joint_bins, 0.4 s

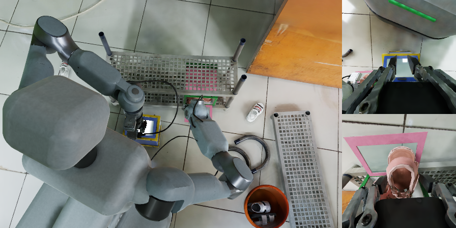R joints -29 55 -44 78 -108 34 -25, 485 -131 72, 38 17 -91, -42 91 0, 76. L joints -11 -59 79 -121 7 22 69, 181 14 277, -22 -9 -97, -35 94 0, 28. Camera 1 -248 1521, 26 13 -96, 46 -89 0

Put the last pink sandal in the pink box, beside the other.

122 118 128 140 127 122 126 193 128 128 128 128 128 128 128 70
